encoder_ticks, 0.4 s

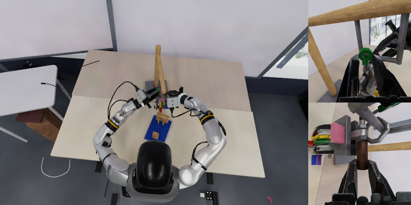R joints -115 -60 117 20 46 -19 23, 424 -63 231, 62 59 -51, 58 9 81, 16. L joints -59 48 -36 3 -61 9 -15, 404 13 269, 62 -78 9, -76 -63 -13, 19. Camera -91 8 1041, 49 1 -87, 7 -100 2
736,1364,3384,2274,2566,1837,2307,16,1381,2589,1640,2081,1354,2150,1882,19

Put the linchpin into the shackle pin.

736,1364,3384,2274,2566,1837,2306,0,1386,2589,1640,2077,1352,2150,1878,8
